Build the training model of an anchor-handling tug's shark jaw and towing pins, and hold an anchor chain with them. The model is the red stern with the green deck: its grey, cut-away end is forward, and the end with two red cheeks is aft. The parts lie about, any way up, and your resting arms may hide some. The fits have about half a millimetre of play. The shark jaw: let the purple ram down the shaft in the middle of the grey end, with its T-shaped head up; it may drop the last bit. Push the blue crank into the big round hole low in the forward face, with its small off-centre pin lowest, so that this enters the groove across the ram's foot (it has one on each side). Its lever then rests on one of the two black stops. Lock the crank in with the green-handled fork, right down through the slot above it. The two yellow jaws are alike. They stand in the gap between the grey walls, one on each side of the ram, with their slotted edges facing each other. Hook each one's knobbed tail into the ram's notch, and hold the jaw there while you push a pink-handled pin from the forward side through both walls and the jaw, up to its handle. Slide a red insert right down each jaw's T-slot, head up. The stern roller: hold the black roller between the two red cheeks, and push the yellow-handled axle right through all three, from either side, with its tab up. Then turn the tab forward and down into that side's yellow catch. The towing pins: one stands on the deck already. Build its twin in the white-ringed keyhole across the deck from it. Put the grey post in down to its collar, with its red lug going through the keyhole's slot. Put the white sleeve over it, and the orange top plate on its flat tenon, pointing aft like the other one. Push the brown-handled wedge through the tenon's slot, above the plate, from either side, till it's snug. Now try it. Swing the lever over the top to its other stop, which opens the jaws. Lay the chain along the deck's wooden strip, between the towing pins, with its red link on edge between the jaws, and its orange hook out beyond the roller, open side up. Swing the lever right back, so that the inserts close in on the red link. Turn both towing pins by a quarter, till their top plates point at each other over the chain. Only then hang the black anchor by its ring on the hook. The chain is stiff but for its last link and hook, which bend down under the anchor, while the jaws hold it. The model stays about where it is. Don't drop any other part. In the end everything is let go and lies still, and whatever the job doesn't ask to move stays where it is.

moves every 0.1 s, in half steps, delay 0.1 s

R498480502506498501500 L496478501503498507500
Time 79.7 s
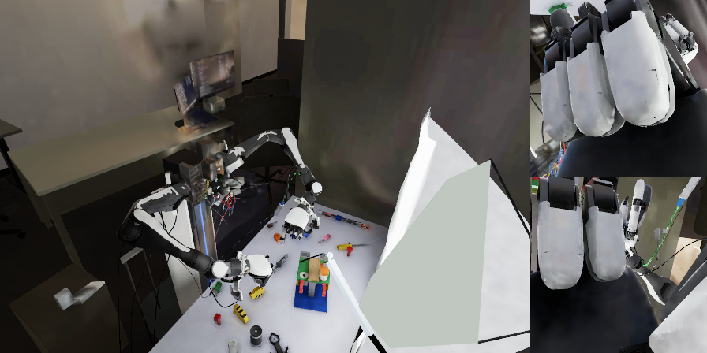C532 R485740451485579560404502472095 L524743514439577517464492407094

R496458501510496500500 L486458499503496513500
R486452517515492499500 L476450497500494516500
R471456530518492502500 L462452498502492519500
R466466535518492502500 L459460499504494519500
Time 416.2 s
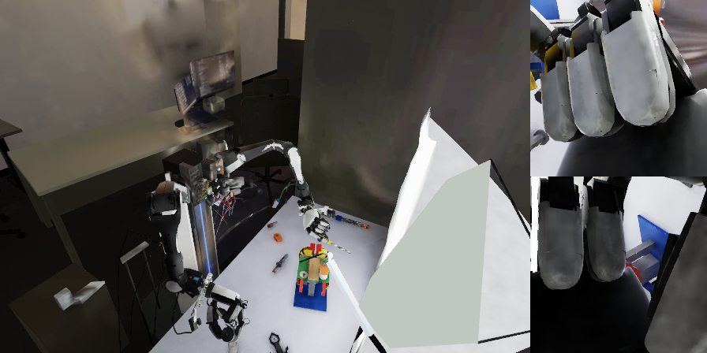C532 R467735393522590463403525501042 L568751516526582449474455415015

R478456471502506498490 L531402470473492510490
R486468481503504497490 L528410475476494509490
R492480488 L525410479476496509490
R500488492 L521408480476496509490
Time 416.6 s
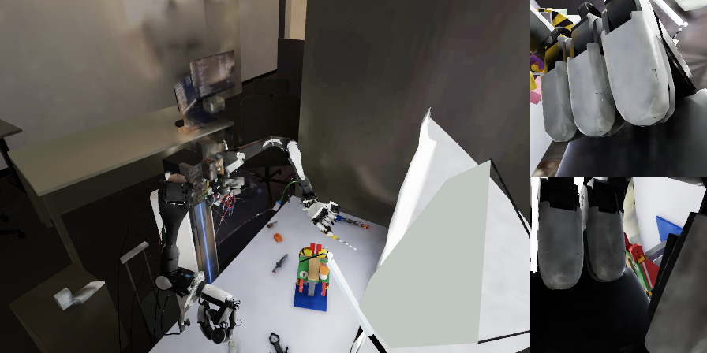C532 R461726387523592468404527510042 L571734507516574435485437424015

R502494498 L520412482476496507490
R502494498 L518412483476496509490
R502494498 L516410485475498511490
R502494498 L515414489477498509490
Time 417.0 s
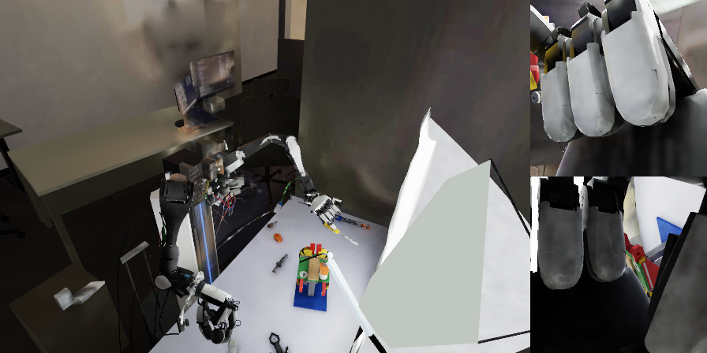C532 R461726386523592468404527510042 L572723503510567426491427432015

R502496500 L514414491475498511490
L510410490474498515490
L511424494479498510490
L509424498477500509490
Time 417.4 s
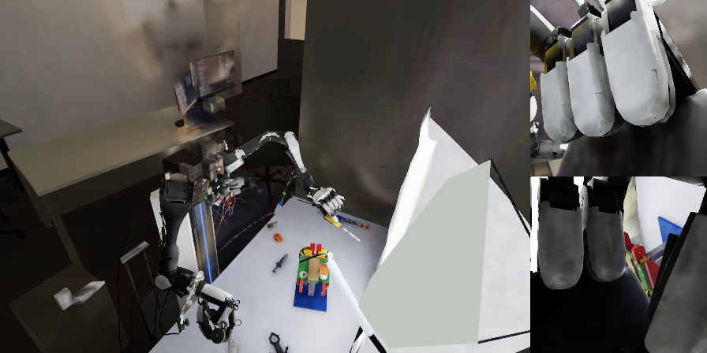C532 R461725386523592468404528509042 L571708498499555416501416445015

L505418497474500515490
L506432499479498510490
L504432499477500511490
L501424496473504519490
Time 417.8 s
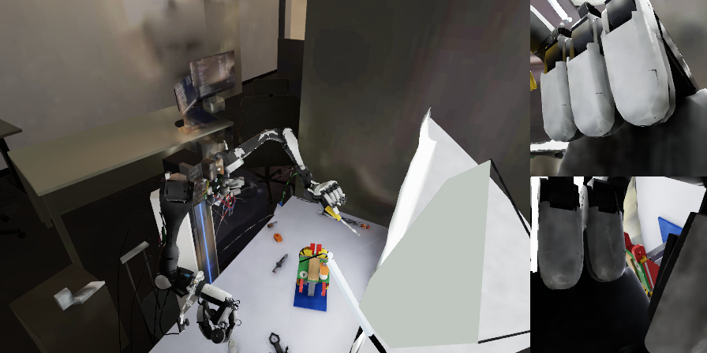C532 R461725386523592468404528510042 L569697496491543410509410456015

L497416495471506522490
L498420498471504522490
L497428495471506522490
L493434492472508525490
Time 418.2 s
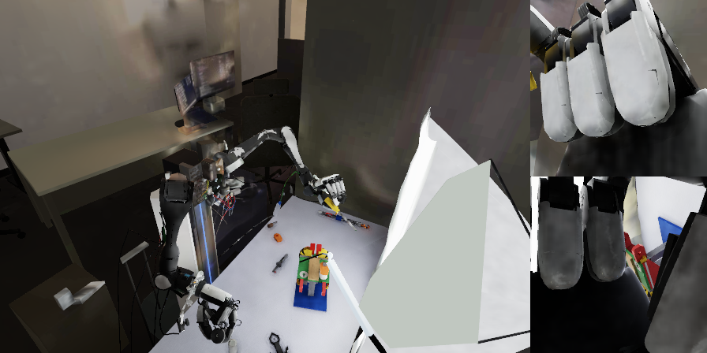C532 R461725386523592468404528510042 L566686493480526406521407470015

L495440493472508525490
L495442495472508525490
L499446494474508525490
L498450491474510525490
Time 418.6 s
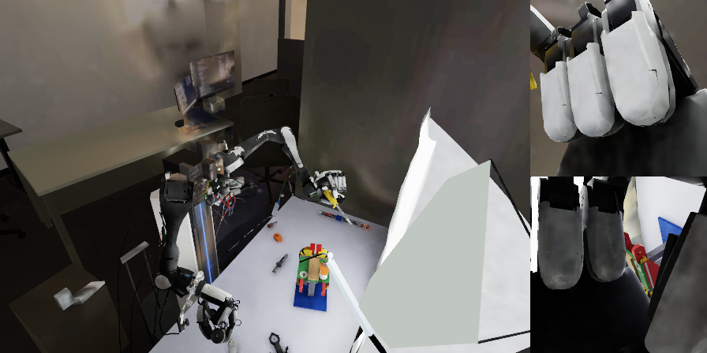C532 R461725386523592468404528509042 L563675491468505405536408483015

L500454492474510525490
L500458492476510525490
L500462490476510527490
L501464488476510527490
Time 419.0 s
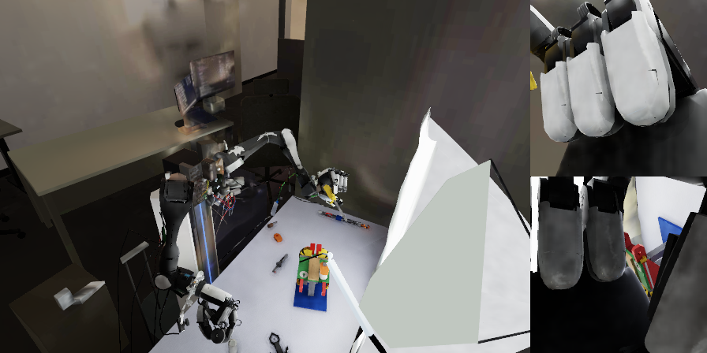C532 R461725386523592468404528509041 L560667487458481411554416493015

L501468486478512528490
L503470486478512528490
L507472487478510528490
L509474486478510528490
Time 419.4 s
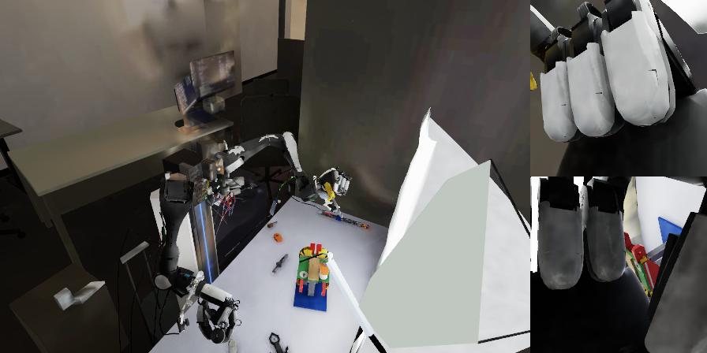C532 R461725386523592468404528509041 L559662483455460420569428498015

L508478483478512528490
L508480481479512528490
L509484477479512528490
L511486478479510530490
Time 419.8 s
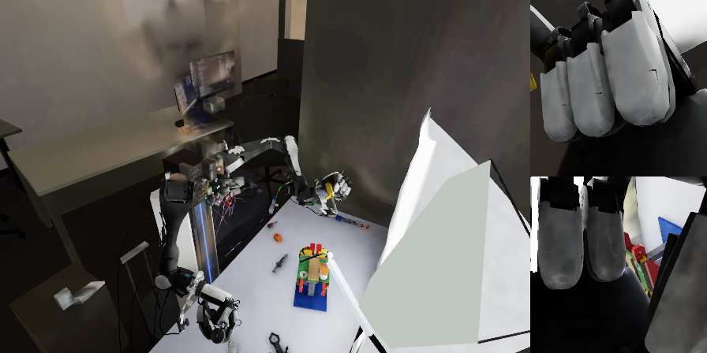C532 R461725386523592468404528509041 L557658479456440433582443497015

L509490477481510531490
L509492477481512531490
L509494475481510531490
L512496472481510531490
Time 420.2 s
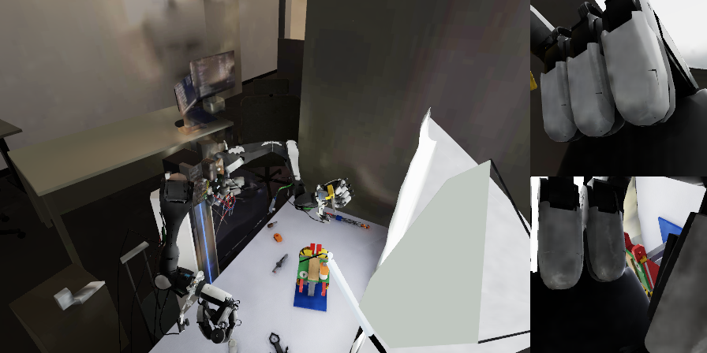C532 R461725386523592467404528509041 L557657473464424446592461494015

L510500472481510531490
L511504470481508531490
L509508469481508533490
L509510467483510533490
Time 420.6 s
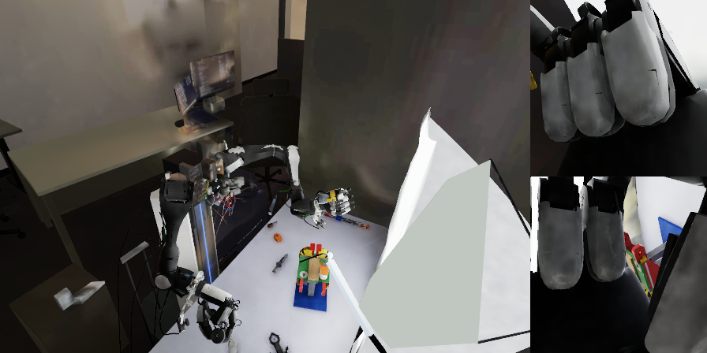C532 R461725386523592467404528509041 L557657467477411460597480488015

L507514467483508533490
L507516467483506533490
L505520466484506533490
L505522466484506533490
